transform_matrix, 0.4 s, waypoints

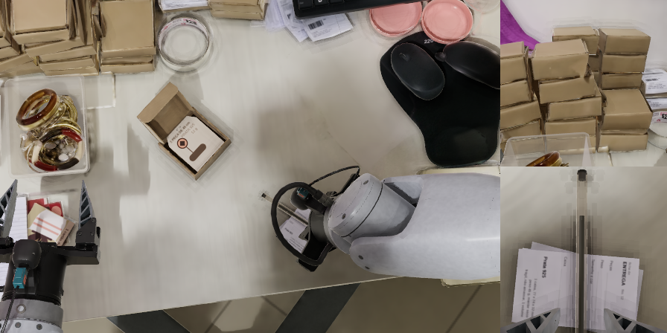R 292 -136 53, 18 19 -97, 75 -66 1, 21. L 359 200 194, 95 -14 -27, -15 -99 0, 83. Camera 150 -25 1202, 20 -3 -98, -13 -99 0
right matrix: 0.636 0.751 0.178 0.292 0.726 -0.660 0.193 -0.136 0.262 0.006 -0.965 0.053; gripper: 0.021
left matrix: 0.265 -0.145 0.953 0.359 -0.044 -0.989 -0.139 0.200 0.963 -0.005 -0.268 0.194; gripper: 0.083

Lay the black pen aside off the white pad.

right matrix: 0.634 0.753 0.174 0.297 0.728 -0.658 0.192 -0.128 0.259 0.005 -0.966 0.021; gripper: 0.020
